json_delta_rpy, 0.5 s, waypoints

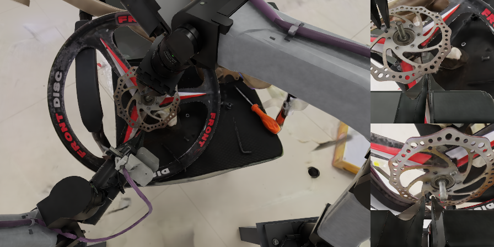R 329 45 653, 40 31 -86, -39 -80 -46, 8. L 250 66 584, 81 -59 -5, -53 -68 -51, 2. Camera 57 3 1044, 42 -8 -90, -9 -99 5

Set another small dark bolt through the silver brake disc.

{"right": {"position": {"x": 6.0, "y": 3.3, "z": -5.6}, "rotation": {"roll": 1.3, "pitch": 0.5, "yaw": 0.0}, "grip": 0.00}, "left": {"position": {"x": 0.7, "y": -0.1, "z": -0.1}, "rotation": {"roll": 0.5, "pitch": -0.1, "yaw": 0.5}}}
